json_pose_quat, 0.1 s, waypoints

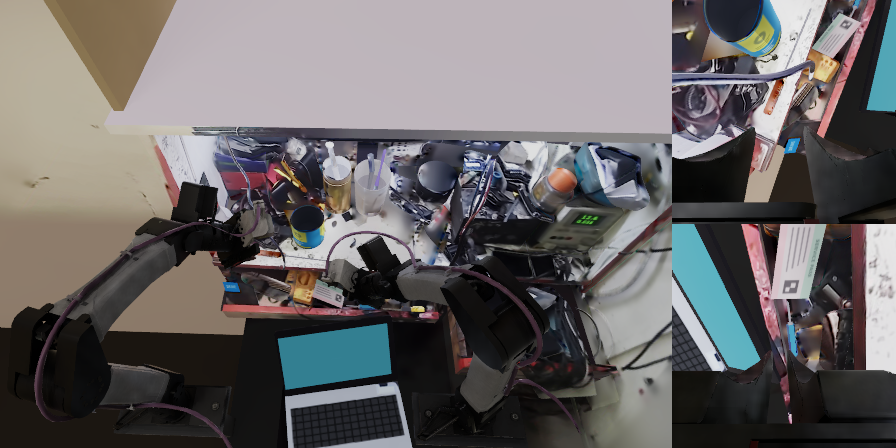R 264 -87 129, 16 49 -86, 98 -19 7, 15. L 323 176 284, 37 -58 -73, -93 -30 -22, 49. Camera -97 -42 1051, 54 3 -84, 3 -100 -1
{"right": {"position": [0.264, -0.087, 0.129], "rotation": [0.144, -0.737, -0.620, -0.227], "gripper": 0.015}, "left": {"position": [0.323, 0.176, 0.284], "rotation": [0.122, 0.728, -0.577, 0.348], "gripper": 0.049}}

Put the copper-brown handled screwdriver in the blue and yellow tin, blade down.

{"right": {"position": [0.263, -0.077, 0.109], "rotation": [0.162, -0.709, -0.656, -0.204], "gripper": 0.014}, "left": {"position": [0.355, 0.154, 0.247], "rotation": [0.118, 0.664, -0.673, 0.303], "gripper": 0.050}}
